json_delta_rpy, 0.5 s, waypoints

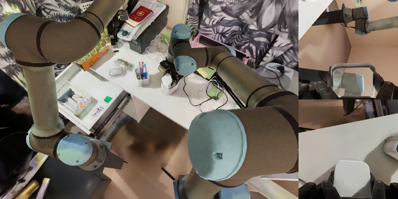R 468 12 119, -10 4 -99, 53 85 -1, 58. L 464 286 299, -85 -40 -34, -32 -13 94, 75. Camera -13 -1 881, 41 10 -91, 25 -97 0

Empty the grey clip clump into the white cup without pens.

{"right": {"position": {"x": -13.5, "y": 12.4, "z": 51.9}, "rotation": {"roll": -1.2, "pitch": -3.5, "yaw": 0.8}, "grip": 0.21}, "left": {"grip": 0.39}}
